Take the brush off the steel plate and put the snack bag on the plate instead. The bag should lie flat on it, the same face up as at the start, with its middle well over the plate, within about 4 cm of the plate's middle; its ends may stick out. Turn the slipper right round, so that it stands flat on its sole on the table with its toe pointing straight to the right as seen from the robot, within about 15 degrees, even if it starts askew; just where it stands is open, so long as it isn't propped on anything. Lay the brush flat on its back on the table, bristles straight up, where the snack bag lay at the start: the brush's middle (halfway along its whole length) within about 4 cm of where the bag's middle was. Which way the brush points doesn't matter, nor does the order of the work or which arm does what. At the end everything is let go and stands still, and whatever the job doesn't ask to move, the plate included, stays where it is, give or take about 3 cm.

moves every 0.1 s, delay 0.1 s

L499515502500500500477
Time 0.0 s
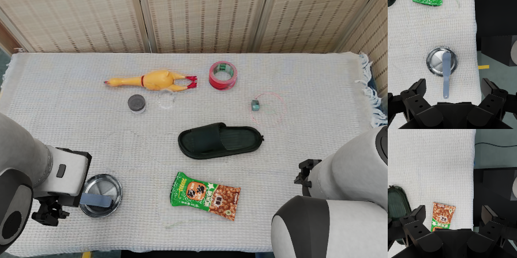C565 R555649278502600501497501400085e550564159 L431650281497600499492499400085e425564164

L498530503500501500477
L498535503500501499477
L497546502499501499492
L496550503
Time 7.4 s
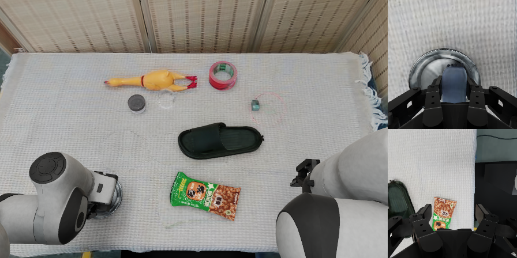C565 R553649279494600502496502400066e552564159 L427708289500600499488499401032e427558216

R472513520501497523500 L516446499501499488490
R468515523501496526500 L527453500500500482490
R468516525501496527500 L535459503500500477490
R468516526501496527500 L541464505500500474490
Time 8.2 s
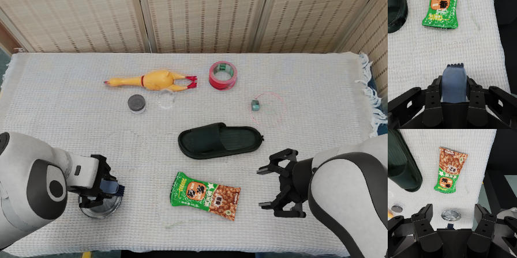C565 R534653288445583504500505400064e561560172 L442687293538592501491505401032e422557200

R470514528502497525500 L544466508499501471490
R470515527501496525500 L543467509499501471490
R470514526501496526500 L543469510499501472490
R470514526501495526500 L542471511499501472490
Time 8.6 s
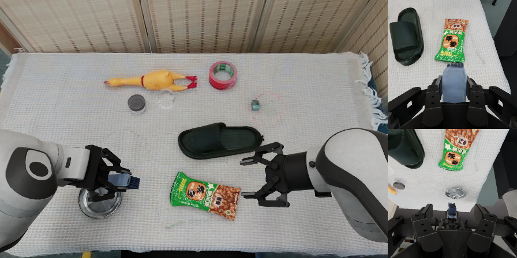C565 R525655293424565505500508400064e563558185 L454677296563577503493509401032e420557200

R471515527501496526500 L542473512498502473490
R471516528502496525500 L541475513498502473490
R471517528502496525500 L541475513498502473490
R471518528502496525500 L541475513498502472490
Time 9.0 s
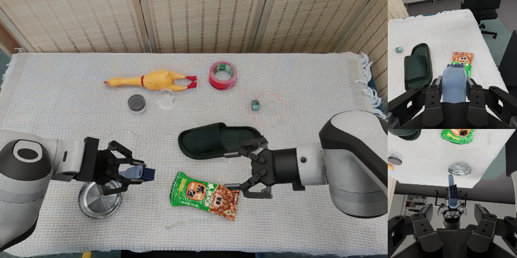C565 R515657299409541503501509400064e559558203 L465668300583556504496512401032e421557205

R471518528502496525500 L541475513498502472490
R474519527502496523500 L539475513499502473490
R477518525502497520500 L536478512499502476490
R482517521502497516500 L529482509499502480490
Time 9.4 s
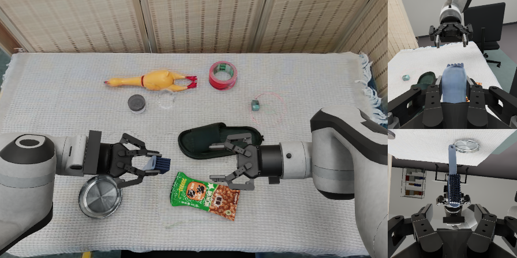C565 R506659304401516501501511401064e552562222 L476660304595531504500513401032e423558214

R487513517502498512500 L525484507499502483490
R492508513502499509500 L522485505499502485490
R497504511502500507500 L519486504499502487490
R499502509502500506500 L517487503499503489490
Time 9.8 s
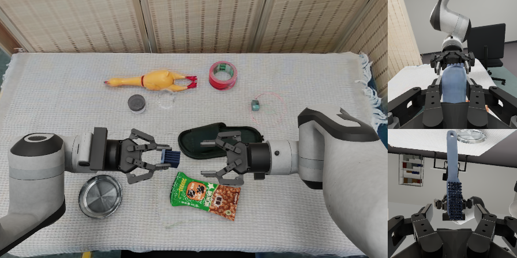C565 R502662307400505498502511401064e547567234 L483657306599515504502513401032e426560221

R499501508502500505500 L516489502499503490490
R499502507501500504500 L514491501499502492490
R499504506501500504500 L514491501499502493490
R499505505501501503500 L515491500499502492490
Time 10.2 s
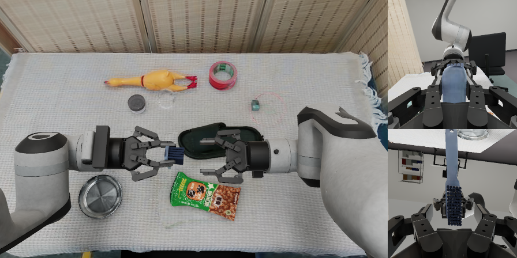C565 R501662308400503498503512401064e547568236 L485654308600508504503513401032e427561224

R500505505501501503500 L515490500499503492490
R500505505 L514492500499503493490
R501504505 L511494500499503495490
R501504505 L509495499499502496490
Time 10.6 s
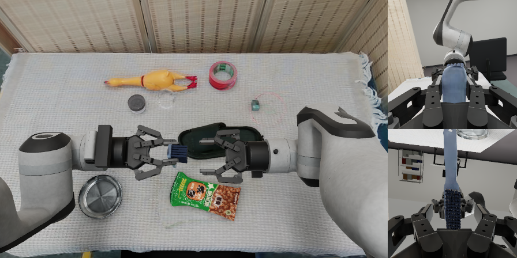C565 R501662308400502498503512401064e547569236 L487653308600503504503514401032e428561226

R501504505 L508495498499502497490
R500504505 L508495497499502497490
R500504504 L508495497499502497490
R500505504 L508495497499502497490
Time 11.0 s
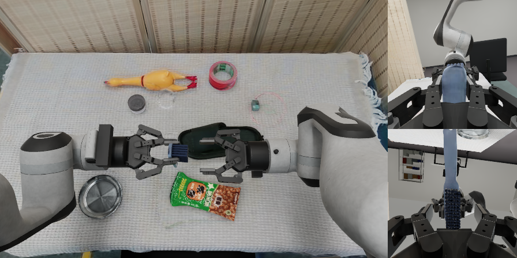C565 R501662309400502498502512401064e547569237 L487653309600503504503514401032e428561227

R500504504 L508495497499502497490
R500503504 L508495497499502497490
R500503503 L508495497499502497490
R500503503 L507496497499502497490
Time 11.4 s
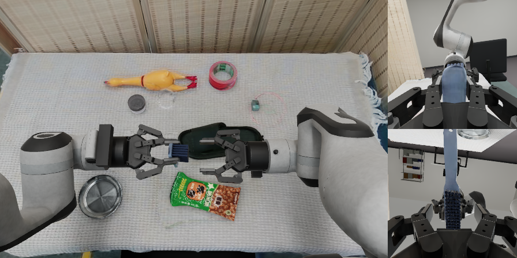C565 R501662309400501498502512401064e547569237 L488652308600502504503513401032e428561227

R500503503 L504498498
R500503502
R500502502
R500501502
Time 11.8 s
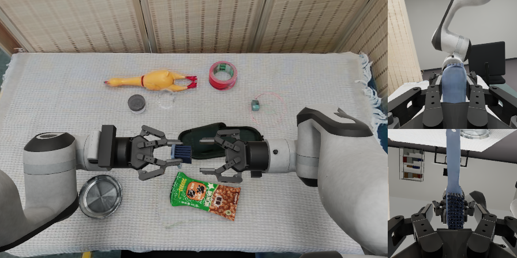C565 R501663309400501498502513401064e547569238 L489652307600500502502513401032e429562227

R500501502
R500501502
R500501502
R500502502
R500502502
R500502501
hold
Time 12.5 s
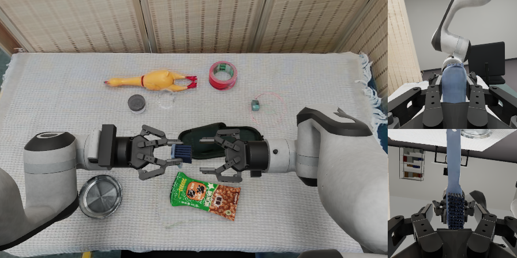C565 R501663309400500498502513401064e547570238 L489652308600500502502513401032e429562228

hold
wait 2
R487501501
R475501500
R463501500
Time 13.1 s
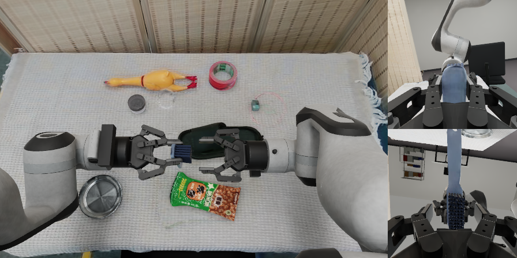C565 R500662310400499499501513401064e546570238 L489652308600500502502513401032e429562228

R457503499
R463505498
R472504497499500497500
R485503497499501497500
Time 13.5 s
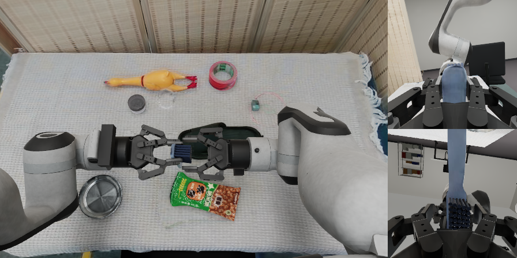C565 R489662310400497497502513401064e544570238 L489652308600500502502513401032e429562228

R494503498499501497500
R498503499499502497500
R499502499499501497500
R499502498499501497460
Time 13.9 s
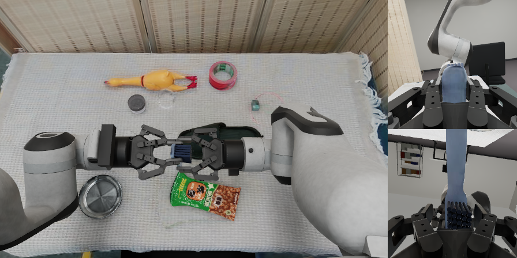C565 R486662310400497497503513401064e543570238 L489652308600500502502513401032e429562228

R499502498499501497460
R499502498499501497460
R499502498499501497460
R499502499499501497468 L502501497
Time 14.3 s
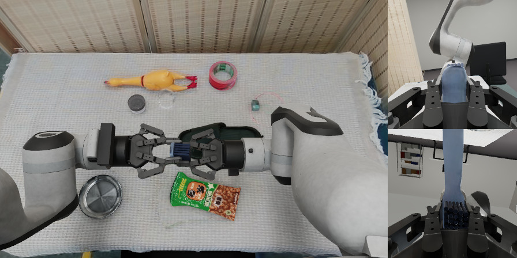C565 R486662310400497497503513401033e543570238 L489652309600500503503513401032e429562228

R499502499499501497467 L502501497
R499502499499501497467 L502500497
R499502499499501497490 L502500497
R499502499499501497490 L502500497
R499502499499501497490 L502500497
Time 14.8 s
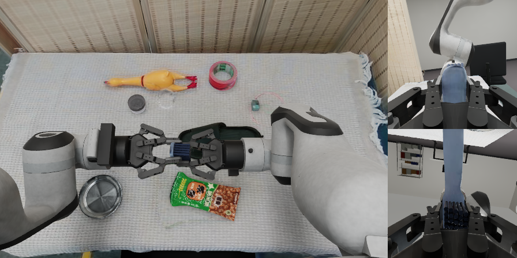C565 R486663310400498497503513401033e543570238 L489652309600500503503513401032e429562228

R500501499499501497490 L502499497
L503498497
L503498497
L503498497
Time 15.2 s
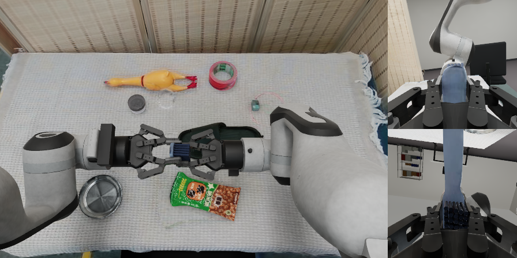C565 R486663310400499497502513401033e543570238 L489652309600500503503512401032e429562228

L503498497
L502498497500501500540
L501498497500501500540
R507500499 L494498497500501500540
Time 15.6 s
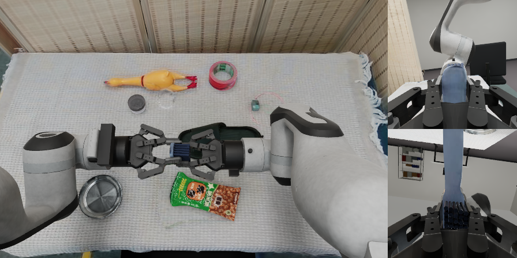C565 R486663310400501498502513401033e543569237 L489652308600499503503512401036e429562228

R513497498 L485499498500501501540
R526495496500499501490 L477505499500500505534
R538496494500498500490 L471508500501500509522
R545500491500497494490 L477513499501500515511
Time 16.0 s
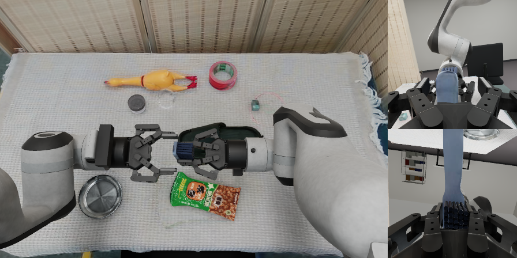C565 R490665311400504501500513401033e543569237 L487652307600500500500512401079e429562228

R548502490500497490490 L486518499502499521500
R546504490500497484490 L497520498502499526500
R542505489500497480490 L504520495503500529500
R538505488500497478490 L508521492503500530500
